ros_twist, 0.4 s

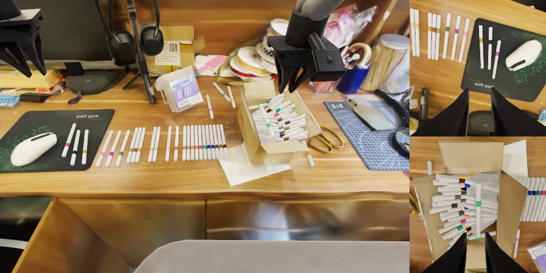R 431 -106 215, 0 -1 -100, -6 100 -1, 18. L 423 386 257, 0 0 -100, -30 95 0, 23. Base. Camera 65 59 441, 70 1 -71, 1 -100 0

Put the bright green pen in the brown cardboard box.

finished: true
